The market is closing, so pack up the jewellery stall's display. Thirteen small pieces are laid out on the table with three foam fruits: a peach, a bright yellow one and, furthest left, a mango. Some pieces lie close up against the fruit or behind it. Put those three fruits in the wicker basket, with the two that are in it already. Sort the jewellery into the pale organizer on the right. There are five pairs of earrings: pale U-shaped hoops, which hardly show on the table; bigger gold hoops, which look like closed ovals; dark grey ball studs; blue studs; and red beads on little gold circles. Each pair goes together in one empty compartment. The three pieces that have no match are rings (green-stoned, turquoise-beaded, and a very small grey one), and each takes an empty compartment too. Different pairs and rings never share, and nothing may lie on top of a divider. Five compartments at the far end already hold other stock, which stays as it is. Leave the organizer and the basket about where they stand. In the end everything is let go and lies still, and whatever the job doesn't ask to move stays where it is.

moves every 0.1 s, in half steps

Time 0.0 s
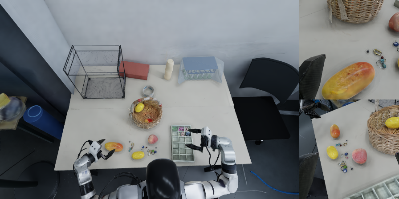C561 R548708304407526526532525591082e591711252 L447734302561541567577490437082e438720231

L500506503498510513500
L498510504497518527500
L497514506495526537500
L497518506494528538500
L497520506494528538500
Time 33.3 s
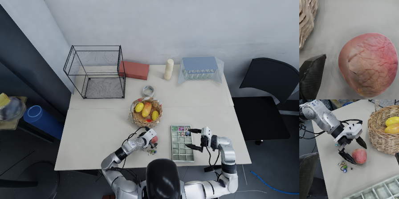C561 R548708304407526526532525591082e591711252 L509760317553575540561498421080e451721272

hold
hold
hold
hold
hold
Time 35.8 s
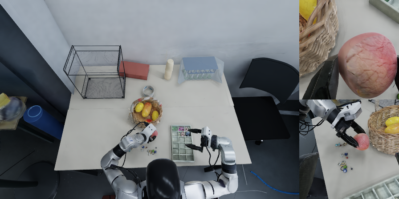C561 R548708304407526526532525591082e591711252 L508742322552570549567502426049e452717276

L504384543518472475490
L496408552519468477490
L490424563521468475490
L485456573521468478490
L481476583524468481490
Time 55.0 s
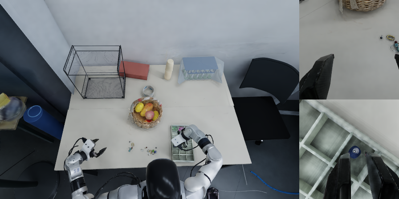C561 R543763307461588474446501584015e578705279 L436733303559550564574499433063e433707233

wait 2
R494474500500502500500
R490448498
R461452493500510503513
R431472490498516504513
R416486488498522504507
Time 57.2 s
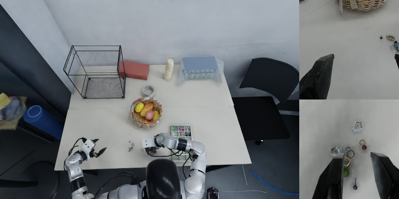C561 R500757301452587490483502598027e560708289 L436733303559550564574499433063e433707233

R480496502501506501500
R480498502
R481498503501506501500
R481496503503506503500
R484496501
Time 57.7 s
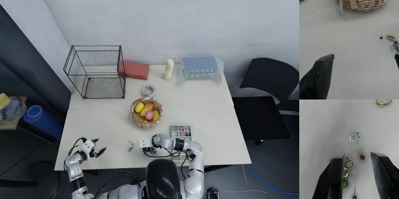C561 R496758301452587492486502599027e557709289 L436733303559550564574499433063e433707233

R493498501
R496498501
R496498501
hold
hold
hold
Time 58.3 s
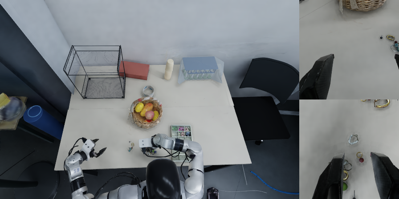C561 R495757301451587492487501599027e556710289 L436733303559550564574499433063e433707233

hold
hold
R489514497500500500493
R480526496500500500493
R477532499
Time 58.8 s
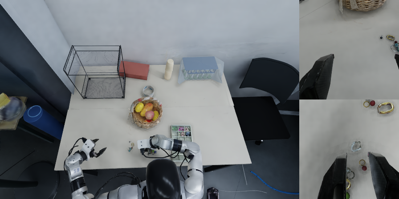C561 R493759300450586492487502599021e555711289 L436733303559550564574499433063e433707233

R486526502
R491524502
R497522503
R497522500
R499520501
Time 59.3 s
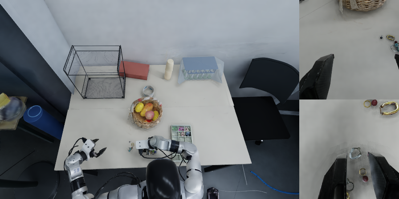C561 R490764300450586492487502599021e552714289 L436733303559550564574499433063e433707233

R499516501
R500516500
R500518500
R501514499
R500508500
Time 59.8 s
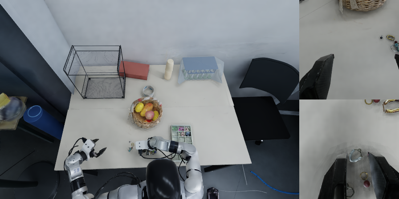C561 R490767300450586492488502599021e551715288 L436733303559550564574499433063e433707233

R503504500
R503504500
R503504500
R503504500
R503504500
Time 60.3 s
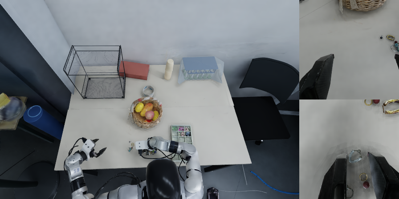C561 R490767300450586493487501599021e551715288 L436733303559550564574499433063e433707233

R503504500
R503504500
R504502499500500497479
R504502499500500497479
R503502497499500499487
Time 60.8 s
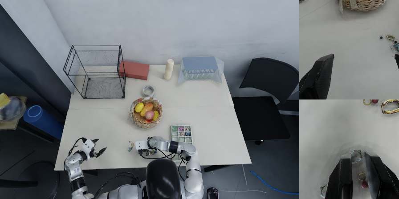C561 R490767301450586493487500599013e552715288 L436733303559550564574499433063e433707233

R503502497499500499487
R503502497499500499487
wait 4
R503472500
R504442499
R533420500
R552408498503496506490
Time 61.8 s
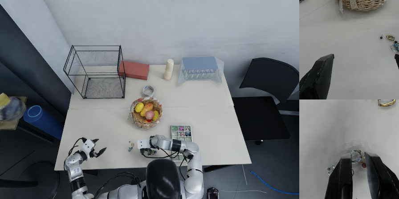C561 R496760301454588493488502599013e556711289 L436733303559550564574499433063e433707233

R568438492501492504490
R564462490503490506490
R561480493501492507490
R564486493503492506490
R568488497505492506490
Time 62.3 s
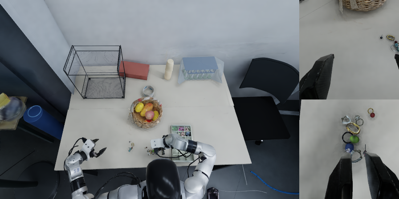C561 R515754299455589491486503599013e572704284 L436733303559550564574499433063e433707233

R568488497505490506490
R564490496504490507490
R567490499504490504490
R569490499506492503490
R566494502506492503490
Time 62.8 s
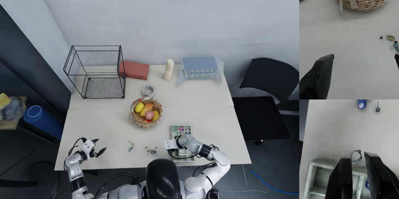C561 R532754297455589489483504598013e584699274 L436733303559550564574499433063e433707233

R559498503506492503490
R548500505504492504490
R535500506506494503490
R520510507506496503490
R508516506506498503490
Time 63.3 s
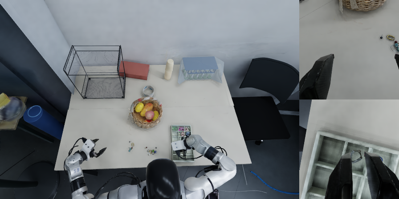C561 R542756297455589487479503598013e588697268 L436733303559550564574499433063e433707233

R505520506
R502516509e502518496
R500514508e500518497
R497510514506500503490
R495506515506498503490
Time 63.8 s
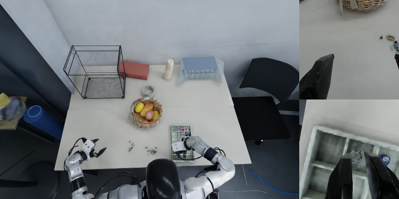C561 R542760296455589487479504598013e588700268 L436733303559550564574499433063e433707233

R495508510506498503490
R497508508
R497504506
R497500506
R497498506
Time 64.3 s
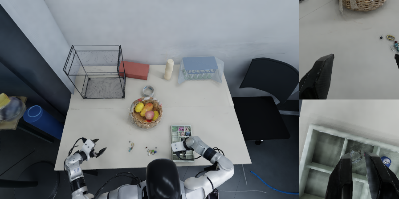C561 R542762297455588487478503598013e587702269 L436733303559550564574499433063e433707233

R498496507
R498496507
R498496507
R498496507
R498498504
R500498503
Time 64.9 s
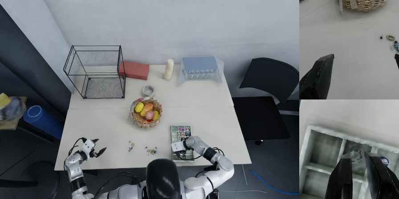C561 R542762297454588488478502598013e587702269 L436733303559550564574499433063e433707233

hold
hold
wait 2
R500500500500500500514
R500500500500500500507
hold
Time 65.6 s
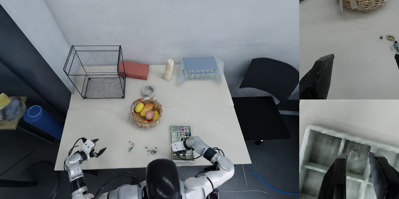C561 R542762298454588489478501598021e587701268 L436733303559550564574499433063e433707233

hold
hold
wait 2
R496478501
R491456502
R463456507499496501504
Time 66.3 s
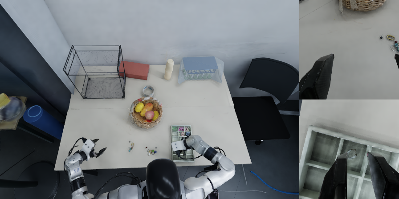C561 R541757298455589490478500598020e587700269 L436733303559550564574499433063e433707233

R434470508497492503500
R432486508497492503500
R434496511497494500500
R432504511497494500500
R429508514497492500500
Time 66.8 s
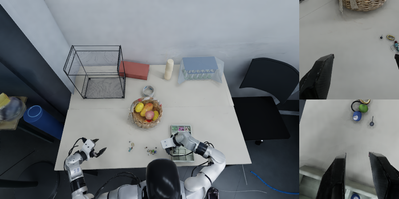C561 R524755300453587485471501596023e579704278 L436733303559550564574499433063e433707233

R431510517499494499500
R433510521500494497500
R434508517500494497500
R458506514
R467504511501498499500
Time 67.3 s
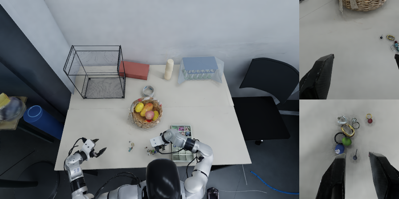C561 R511756303453587482466502594023e568708286 L436733303559550564574499433063e433707233

R468502513501496499500
R464502511500494500500
R471502510
R476500509501496499500
R478498506
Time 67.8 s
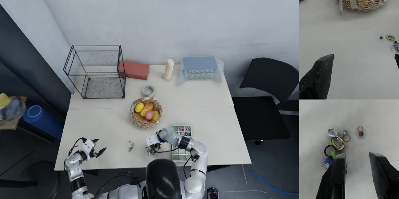C561 R505757305454586480465502594023e562709288 L436733303559550564574499433063e433707233

R480498505
R480498505503496500500
R481498506
R483496508
R488496505
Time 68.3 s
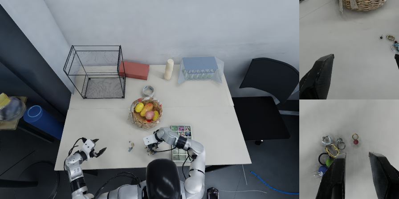C561 R501758305453586480464502593023e559709289 L436733303559550564574499433063e433707233

R493496504
R496496501
R494496500
R494496500
R494496500
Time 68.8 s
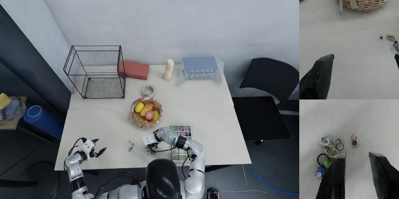C561 R501758305454586480463501593023e559709289 L436733303559550564574499433063e433707233

R497496500
hold
hold
hold
R492514497500492500490
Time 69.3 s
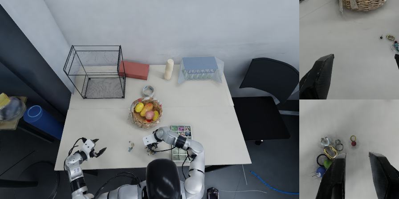C561 R501758305454587480462501593021e558709289 L436733303559550564574499433063e433707233

R487526495500488500490
R486532497500488500494
R493530498500492500500
R497528497497494500500
R501524499
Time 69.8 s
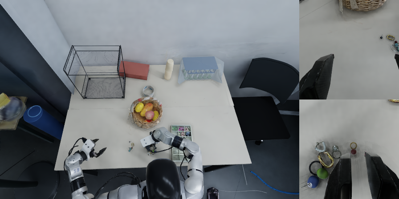C561 R498763305455586477455501589014e554711289 L436733303559550564574499433063e433707233

R500522497
R500522497499498499500
R500520497
R501522499
R503516497
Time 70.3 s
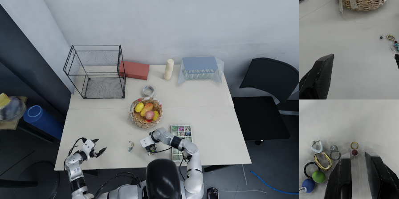C561 R498766305456587476454501589014e553713289 L436733303559550564574499433063e433707233

R500510497
R501506499
R501506499
R500504497
R502504496
